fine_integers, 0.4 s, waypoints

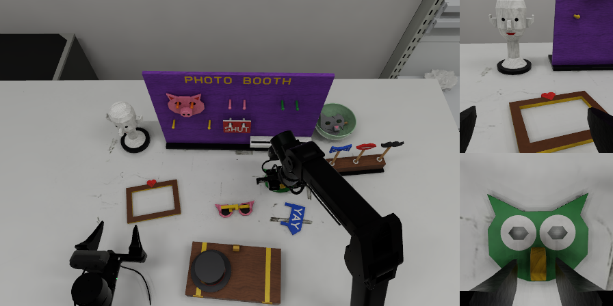R 400 -144 26, 21 3 -98, 13 -99 -1, 33. L 241 299 99, 99 -4 -11, -4 -100 2, 88. Camera 5 0 908, 49 1 -87, 1 -100 -1
39987,-14392,2605,-30970,-2008,-3312,3292,24055,29948,9886,23161,-328,20627,8780

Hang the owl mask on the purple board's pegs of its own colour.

40028,-14578,2056,-31063,-2031,-3248,0,24056,29950,9901,23158,-331,20635,8780
